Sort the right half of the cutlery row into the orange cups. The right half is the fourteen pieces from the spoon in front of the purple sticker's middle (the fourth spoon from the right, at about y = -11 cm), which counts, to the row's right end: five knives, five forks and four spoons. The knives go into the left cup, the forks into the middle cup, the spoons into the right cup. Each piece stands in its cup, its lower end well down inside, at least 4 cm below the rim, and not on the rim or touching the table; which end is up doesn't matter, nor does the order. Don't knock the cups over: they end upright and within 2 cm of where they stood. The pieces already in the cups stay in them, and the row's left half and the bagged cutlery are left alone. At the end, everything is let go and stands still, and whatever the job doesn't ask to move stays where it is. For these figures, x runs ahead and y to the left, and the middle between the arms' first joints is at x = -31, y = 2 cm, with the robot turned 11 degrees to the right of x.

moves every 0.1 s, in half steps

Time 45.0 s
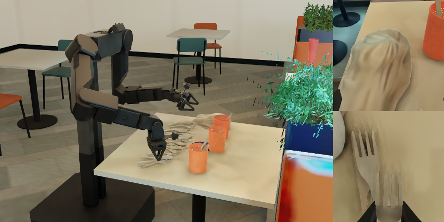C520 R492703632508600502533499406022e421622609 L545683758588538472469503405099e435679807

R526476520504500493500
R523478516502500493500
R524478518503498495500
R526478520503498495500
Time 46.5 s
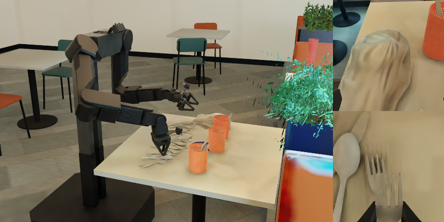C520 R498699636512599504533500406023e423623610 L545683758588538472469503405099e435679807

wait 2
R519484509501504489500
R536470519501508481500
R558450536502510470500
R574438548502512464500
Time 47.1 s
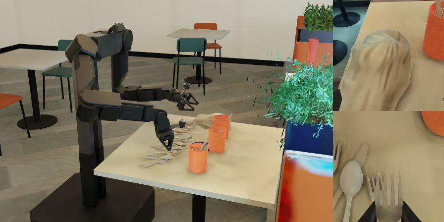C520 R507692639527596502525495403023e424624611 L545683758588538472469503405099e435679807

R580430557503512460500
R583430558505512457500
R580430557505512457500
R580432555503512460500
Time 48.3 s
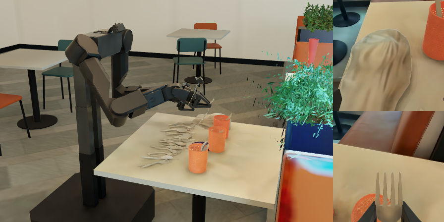C520 R555651670591539488488497401023e449642635 L545683758588538472469503405099e435679807

R576494528501516475500
R570510520500514477500
R548542509499510488500
R529568500499508498500e507530548
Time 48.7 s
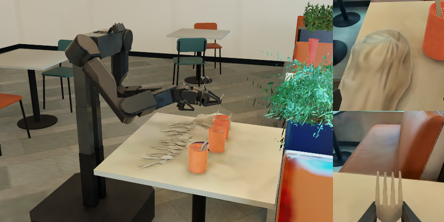C520 R569649677596521482481502402023e459646649 L545683758588538472469503405099e435679807

R507582490499506504500e490534532
R495590489500506506500
R492576488497504505500
R493570491499504504500
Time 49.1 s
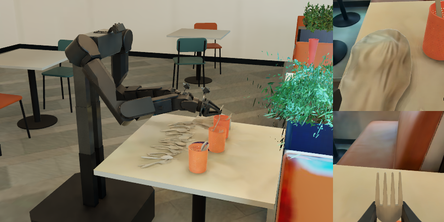C520 R569662677596521480479501402023e456652654 L545683758588538472469503405099e435679807

R494564493
R493566496
R492558494500502506500
R493550491500502506500
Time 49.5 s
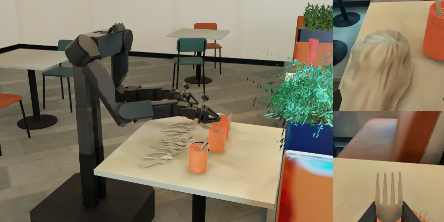C520 R568672677596521479479500402023e454655657 L545683758588538472469503405099e435679807

R496536495
R497534497
R497524497
R496518495
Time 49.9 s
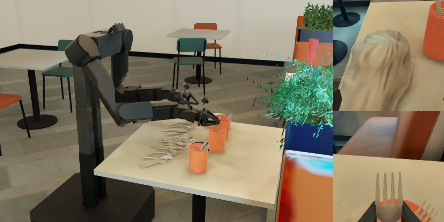C520 R568675677595521479479500402023e454655658 L545683758588538472469503405099e435679807

R498514494
R498512494
R498512494
R498512494
R499510496
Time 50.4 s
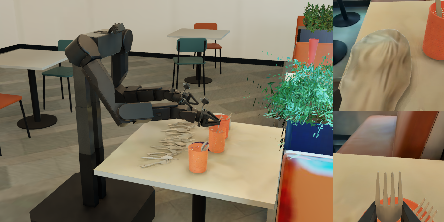C520 R568676677595522479478500402023e454655658 L545683758588538472469503405099e435679807

R499506498
hold
hold
hold
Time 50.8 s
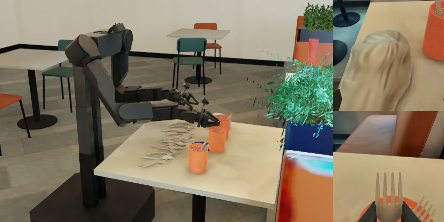C520 R568677676595523478478500402023e454656658 L545683758588538472469503405099e435679807

R498498501500500500514
R500494500500500500510
R478480504499498502509
R458468507500496506500
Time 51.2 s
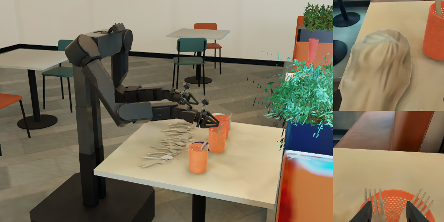C520 R565677677594527478477501403034e453655656 L545683758588538472469503405099e435679807

R442450508496490516509
R436448501492486529508
R434440496490482530510
R437432491489482528506
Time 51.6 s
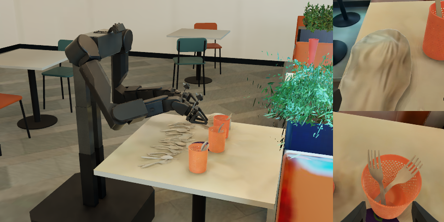C520 R553676679586550485485496401044e449653647 L545683758588538472469503405099e435679807

R439446474490482530500
R437468461490482532500
R439490446491486536495e469458434
R445498443491486536495e469460442
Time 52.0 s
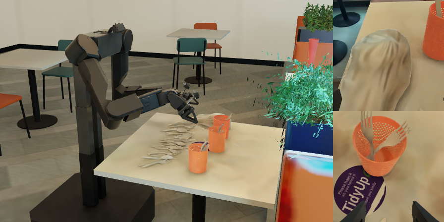C520 R539673673569572491500488401045e445644633 L545683758588538472469503405099e435679807

R446502442495488535491
R450498431491488534493
R449500429489488536491
R450504433489488536495
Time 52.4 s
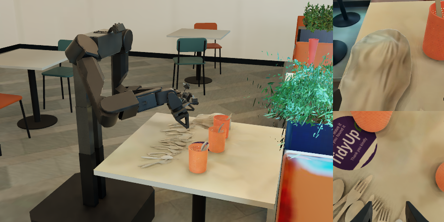C520 R526677664543590497516489402030e440635624 L545683758588538472469503405099e435679807

R448510433490488538494
R447514428490490540500
R447514421488492539500e496432462
R447514423488492539500e503428466
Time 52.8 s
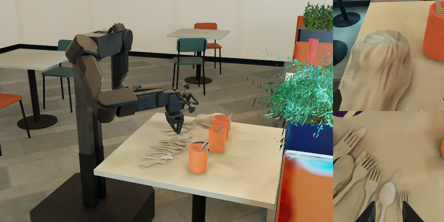C520 R514682656514599497531493405026e439627618 L545683758588538472469503405099e435679807

R446512419487490541500
R445518424489492541500
R447520428490492538500
R447516430490492538500e523422485
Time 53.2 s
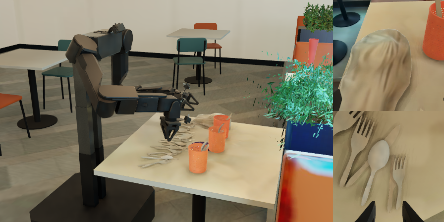C520 R502687647485599494542501409026e440619615 L545683758588538472469503405099e435679807

R445516416488496524500e502430479
R439522407487500512500
R430542420492504508500
R433558438495504505500
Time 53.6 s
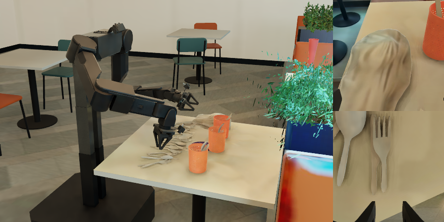C520 R492693635477597490543501410026e438612612 L545683758588538472469503405099e435679807

R459560472e495496497
R477556486e516496506
R493540496495500504500
R515526510
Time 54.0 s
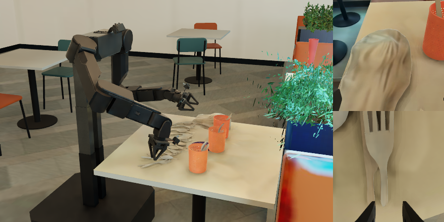C520 R488703633475596490542501409026e439613613 L545683758588538472469503405099e435679807

R513524517
R505524509e527500513
R498520501e522492511
R499510496
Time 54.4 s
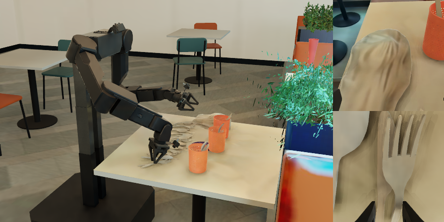C520 R487709637474596490543502410026e443615615 L545683758588538472469503405099e435679807

R515494494
R513492494
R509492493
R509492493
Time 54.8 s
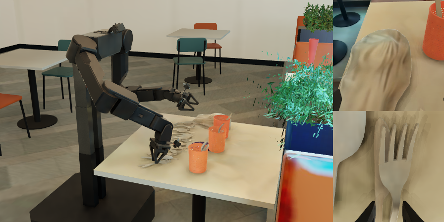C520 R488709636475596489543501410026e443615616 L545683758588538472469503405099e435679807

R507492496
R503496497
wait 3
R502500499
R508502500
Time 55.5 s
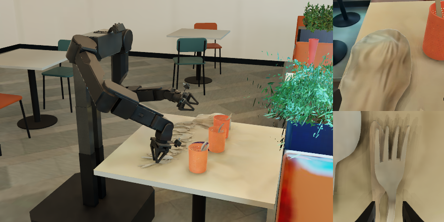C520 R489708636476596489543500410026e444614616 L545683758588538472469503405099e435679807

R510504499
R509506502
R505508503e517492508
R501508502e516488506
